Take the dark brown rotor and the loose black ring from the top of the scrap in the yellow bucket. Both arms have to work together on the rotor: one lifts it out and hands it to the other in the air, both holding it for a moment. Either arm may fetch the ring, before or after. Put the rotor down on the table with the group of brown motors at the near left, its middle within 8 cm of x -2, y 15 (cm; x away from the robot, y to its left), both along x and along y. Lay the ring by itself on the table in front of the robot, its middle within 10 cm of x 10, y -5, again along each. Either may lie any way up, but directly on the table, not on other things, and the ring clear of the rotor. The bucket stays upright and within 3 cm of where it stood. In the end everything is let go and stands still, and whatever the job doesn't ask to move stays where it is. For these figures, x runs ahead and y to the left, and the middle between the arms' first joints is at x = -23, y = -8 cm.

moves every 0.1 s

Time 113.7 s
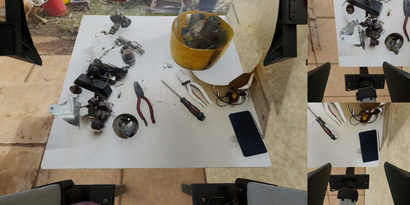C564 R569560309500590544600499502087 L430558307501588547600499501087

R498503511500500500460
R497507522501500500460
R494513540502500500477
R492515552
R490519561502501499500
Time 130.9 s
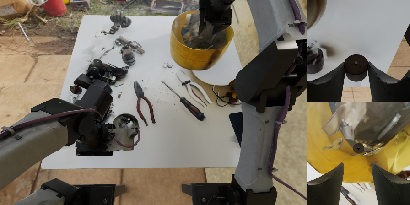C564 R546596371496590543600504501046 L449629277500600499501499400037

R499518503495500500500 L500503500
R499527506495500500500 L500503500
R499532505495500500500 L500504500
R499526505497500500500 L500503500
R499523503 L500503500
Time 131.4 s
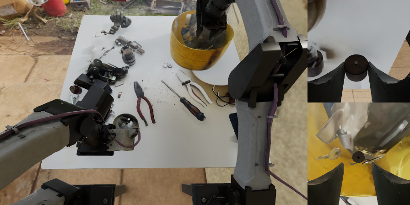C564 R546603373497592540600503501046 L449630278500600499501499400037

R499522500497499500500
R500518497496500500500
R500509499
R499509499
R499509499
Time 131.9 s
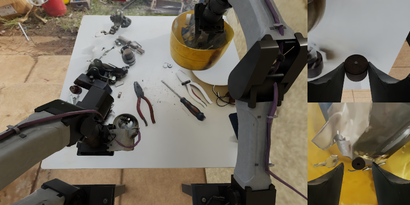C564 R546608374497592539600503501046 L449630278499600499501499400037

R500508497
R500506497
R500506497
R500506497
R500503498
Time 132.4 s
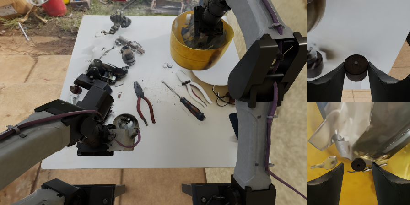C564 R546609373497593537600503501046 L449631278500600499501499400037

hold
hold
hold
R500498500
R500497500
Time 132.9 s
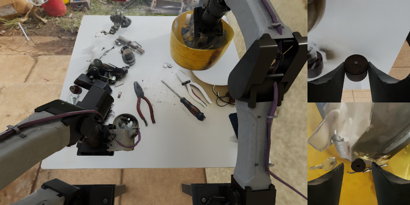C564 R546610373497593537600503501046 L449631278500600499501499400037

R500497500
R500497500
R500497500
R500497500501500501460 L500500500500500500528
R500496500501500501460 L500500500500500500528
R500495500501500500473 L500500500500500500523
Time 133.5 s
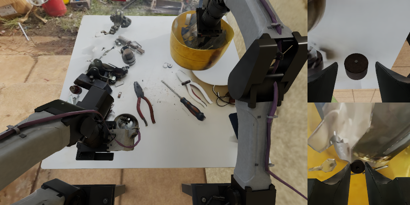C564 R546611373497593536600503501023 L449630278499600499501499400062

R500494500501500500478
R500494500501500500478
R500494500501500500478
R500494500
R500495500
R500495500
R499485498 L500494500
R499475495502500501490 L500488500
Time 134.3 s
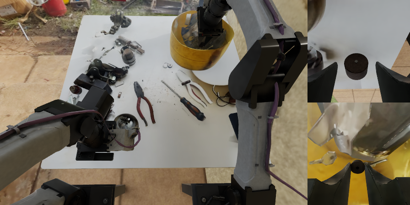C564 R546608371497593536600503501023 L448630277499600498501498400063

R491459493506499501490 L501475501
R485452485505498501490 L503463507503500499500
R470448472505496501490 L504447513506500498500
R459448466506494501490 L503438513506500498500
R450467454503493500490 L498435511507500498500
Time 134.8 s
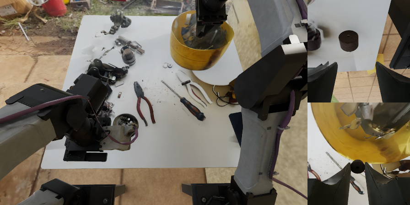C564 R539590363494591540600504506023 L448617275497600493501493400063

R447488450500494500490 L494435510507500497500
R449516450496495498490 L490446508506501498500
R451533452495496498490 L490456508506501498500
R457550457495497497490 L494473506505501499500
R462558460495498497490 L497484506505501499500
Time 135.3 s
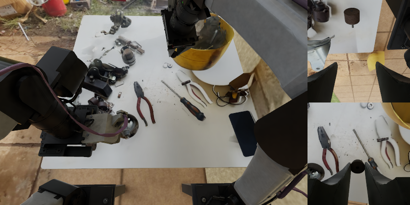C564 R515589341487591541598505520023 L445598276498600496501496400063

R472567468495499497490 L498490504504501499500
R479574474495500497490 L498490503503500499500
R489574482496502497490 L498490503503500499500
R496570486496502496490 L499491504504500499500
R501559492497502496490 L499493503503500499500
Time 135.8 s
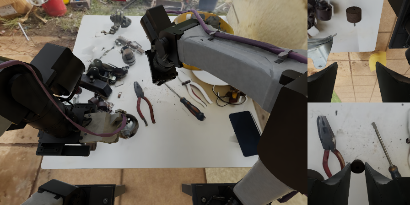C564 R504615331485591539597506524023 L444596277499600498500498400063

R503555494496502496490 L499496502
R504549494495502496490 L499498501
R505547493494502495490
R505540494495502495490
R505535495495501495490
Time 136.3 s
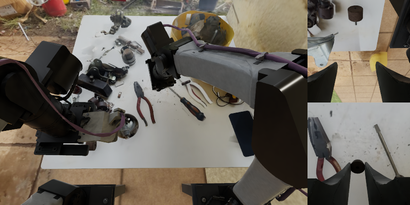C564 R504624331485591540597506523023 L444596277499600499500499400063

R505530494495501495490
R505528495495501495490
R505527495495501495490
R505527495496501495490
R504527495496501496490
R505526495495501496490
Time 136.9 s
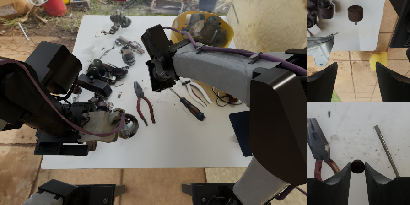C564 R504627331486591539597505523023 L444596277499600499500499400063

R505522494495501496490
R503513496497501497490
R501505499
R500501500
hold
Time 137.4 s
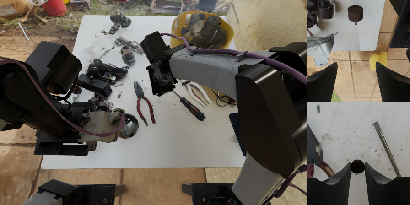C564 R505631329489593536598503522023 L444596277499600499500499400063

hold
hold
R500500500500500500520
R500500500500500500520
R500499500500500500517
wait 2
